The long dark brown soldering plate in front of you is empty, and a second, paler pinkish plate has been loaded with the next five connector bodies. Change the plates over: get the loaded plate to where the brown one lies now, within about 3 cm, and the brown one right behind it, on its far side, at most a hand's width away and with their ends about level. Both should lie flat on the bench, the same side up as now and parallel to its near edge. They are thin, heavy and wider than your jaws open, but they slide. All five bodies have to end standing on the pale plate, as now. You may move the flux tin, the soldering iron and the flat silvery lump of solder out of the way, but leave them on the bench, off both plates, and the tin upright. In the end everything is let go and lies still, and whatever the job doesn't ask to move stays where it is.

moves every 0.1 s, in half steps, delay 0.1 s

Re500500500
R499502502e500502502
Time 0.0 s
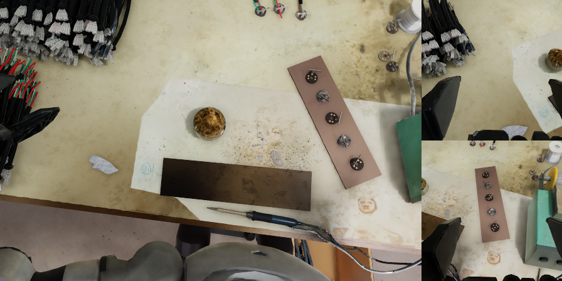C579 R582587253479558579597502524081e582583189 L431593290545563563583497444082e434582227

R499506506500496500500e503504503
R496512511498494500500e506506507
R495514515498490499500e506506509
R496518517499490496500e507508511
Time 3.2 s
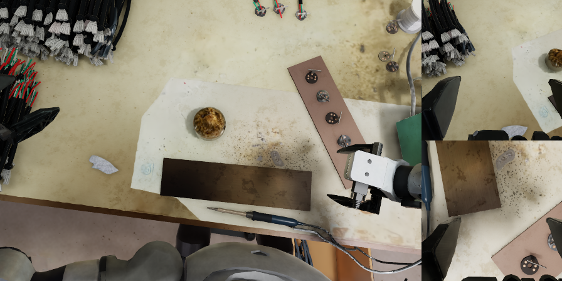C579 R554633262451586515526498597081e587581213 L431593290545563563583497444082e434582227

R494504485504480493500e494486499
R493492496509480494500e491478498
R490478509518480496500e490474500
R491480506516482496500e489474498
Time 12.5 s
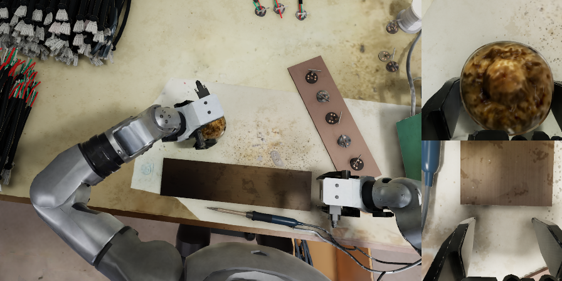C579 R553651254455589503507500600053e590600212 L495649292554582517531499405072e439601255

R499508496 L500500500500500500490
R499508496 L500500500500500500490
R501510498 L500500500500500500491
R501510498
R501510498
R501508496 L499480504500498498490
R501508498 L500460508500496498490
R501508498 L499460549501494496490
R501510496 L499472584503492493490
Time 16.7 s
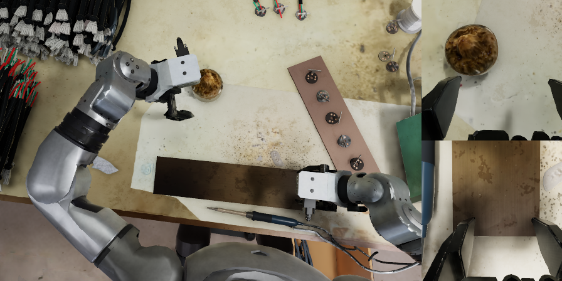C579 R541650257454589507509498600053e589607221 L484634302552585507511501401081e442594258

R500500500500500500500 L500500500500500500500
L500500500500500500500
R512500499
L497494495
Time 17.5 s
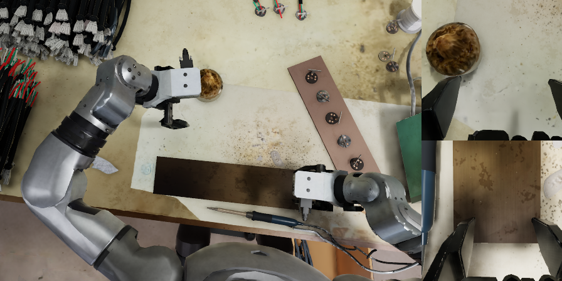C579 R540650257454588506509498600053e588608223 L484634299549587501500501400081e441594256

R518484496498502490500 L486500464504532509487
R534486488495500481500 L478504440506554517493
R545492481492500475500 L475508422505568521500
R537500483495500477500 L476510413506576525500
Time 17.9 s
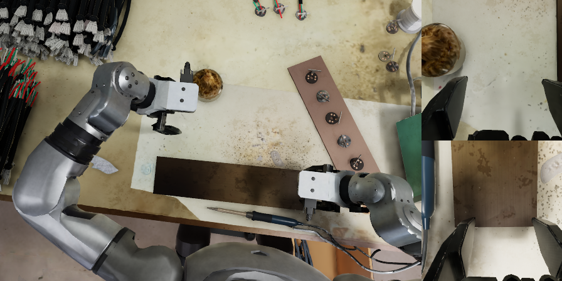C579 R544648257462592506511498599053e589605223 L481634292543590494479503402069e439593253

R527510485494500483500 L479512410504580526500
R515514492496500493500 L484514413507580521500
R508516498 L489516416509580514500
R502512500 L493516417511580510500
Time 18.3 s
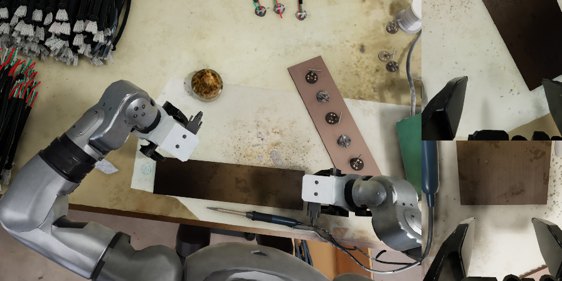C579 R549649254470595503510500599053e589601222 L477636276524595482437501423069e436591249

R500506500 L499516418512582507500
L502516419512582506500
L504516419512582506500
Re500488502 L504516421511580504500
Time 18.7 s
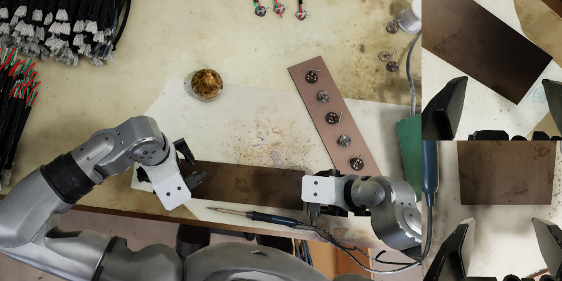C579 R549650254470595503510500599053e589602222 L477638264511597481410502456069e435590245

Re500488502 L502516421509578504500
R497502497 L500514438507560504500
R497502497 L499510453503544503500
L500506473500522502500
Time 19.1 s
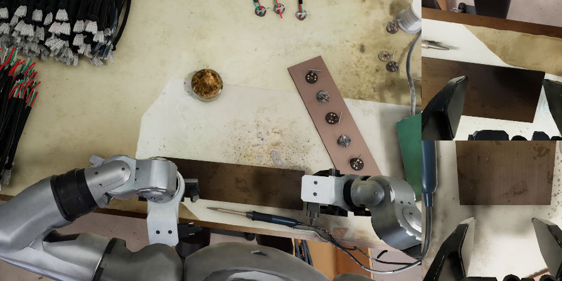C579 R549650254470595503510500600053e589601222 L477641250500599486400501504069e434590243

L500504484498510500500e502492501
L500504492e502492500
L497506488492500502500
L494508485490498502500
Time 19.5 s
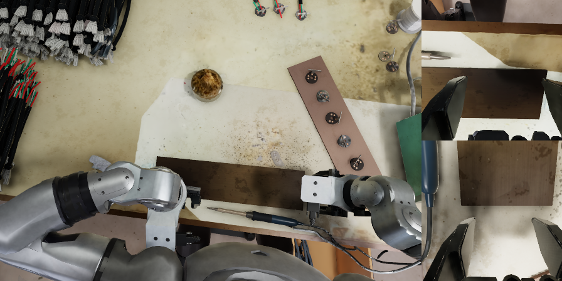C579 R549651254470595502510501600053e589601222 L478640249499599489401500511069e434589243

L498506490494498501500
L499502496
hold
hold
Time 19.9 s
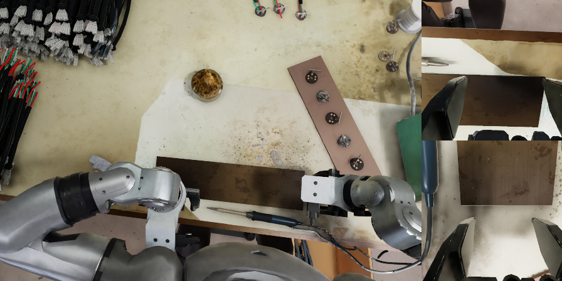C579 R549651254470595503510500600053e589600222 L477641248498599486401500510069e434589243

hold
R494502501
R486504503
R482506502
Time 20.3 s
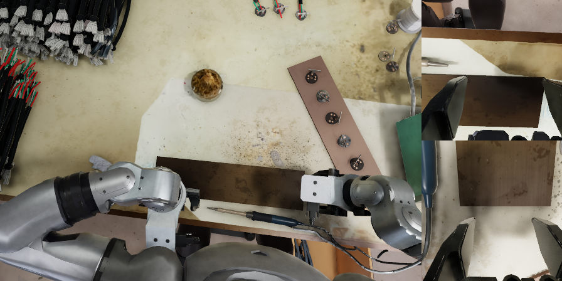C579 R548650254470595503510500599053e589601223 L477641248498599486401500510069e434589243

R481506498500500502500
R481504498501500504500
R479502499500498508500
R471500501500498510500
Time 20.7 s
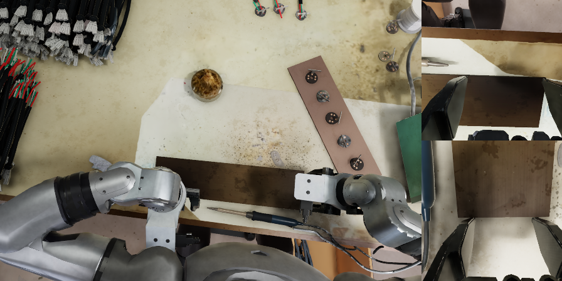C579 R546651255469595504511500599053e589604226 L477641248498599486401500510069e434589243

R469498501501498512500
R467498499501498512500
R469498499501498512500
R467500501501498512500
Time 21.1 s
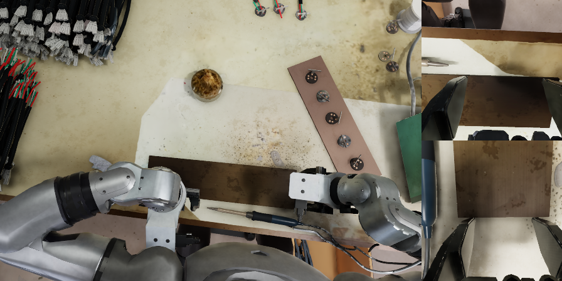C579 R541651255464593504511500599053e588606227 L477641248498599486401500510069e434589243

R467500501501498512500e494508512
R467500499501498512500e494506512
R467500498501498512500
R465500498501498514500 L504510499
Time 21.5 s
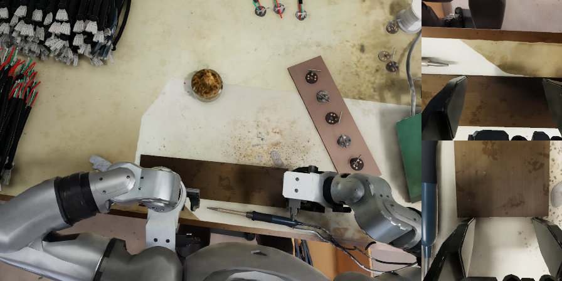C579 R536651256458591505511499599053e587608229 L477641248498599486401500510069e434589244

R465500498499498513500 L509518496
R467500499499498515500 L509526496
R467500498500498516500 L509526496500496500500
R473498498501498512500 L505526497e507500513
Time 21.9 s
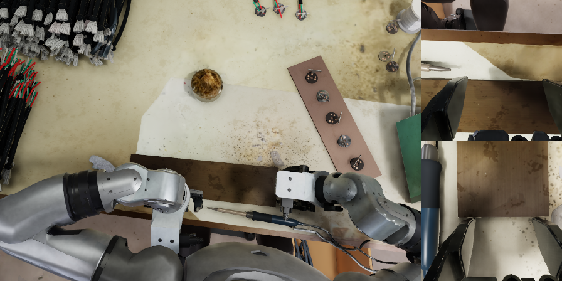C579 R531651257451587506511500599053e585612231 L479644247499599486401500511069e435590246

R473496500500498508500 L503522497e507498511
R489484496 L499522496
R501474498e508474500 L498524492
R513474528500500492500e502458526 L500522498
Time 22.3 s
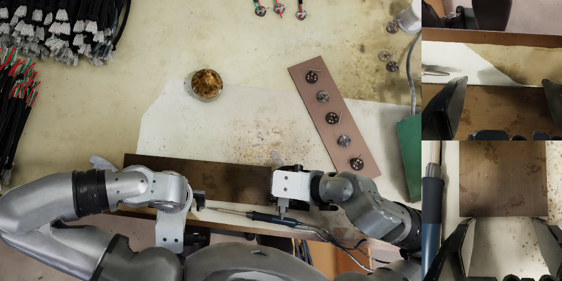C579 R529650257448585505510500599053e584613233 L480648247499599487400500509069e436591248

R513480556498500484500 L500520500
R509496549494500483500 L498514500
R516508550493502479500 L498506500
R517510564494502475500
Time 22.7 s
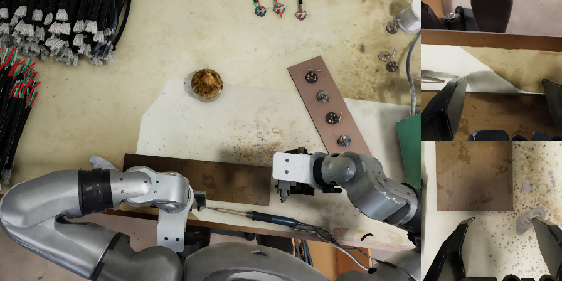C579 R530646265455589505509499600053e583605240 L480651247499599486400500509069e436592249

R516506568496502476500
R517508562496502476500
R517508554497502480500
R512506551500500482500
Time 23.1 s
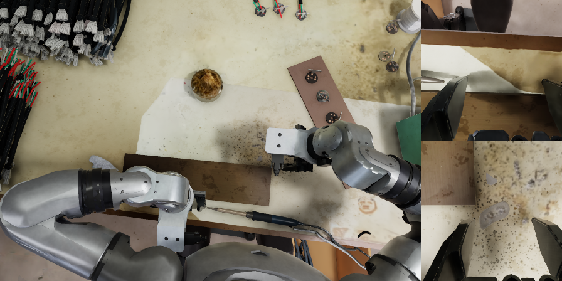C579 R533647276468595503509500600053e577601248 L480651247499599486400500509069e436592249

R511504538501500485500
R507508529502500489500
R504510524503500493500
R501510520
